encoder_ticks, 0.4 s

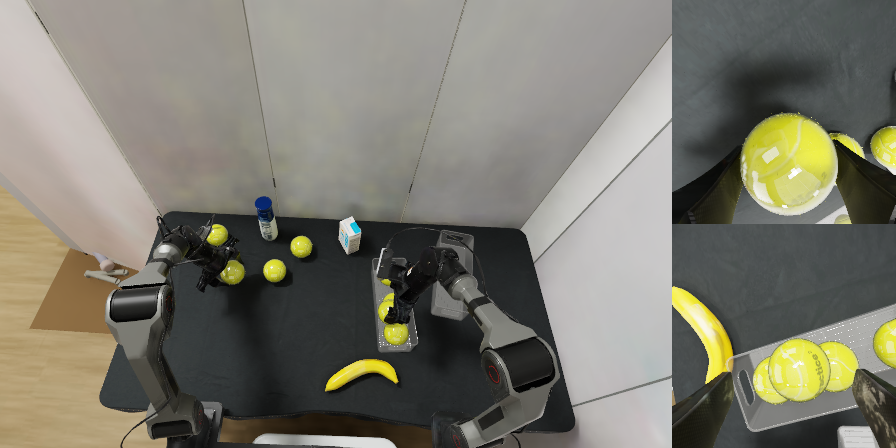R joints 18 96 -68 17 63 -64, 286 -148 146, -5 30 -95, 97 -23 -12, 88. L joints 9 113 -72 -27 52 -33, 386 288 73, 11 -35 -93, 83 -48 28, 64. Camera -91 0 1060, 55 0 -83, 4 -100 2
2258,3139,1277,2246,2768,1318,88,2146,3336,1231,1743,2638,1674,64

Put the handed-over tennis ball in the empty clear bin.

2230,3117,1265,2398,2799,1268,89,2093,3230,1336,1605,2617,1753,49
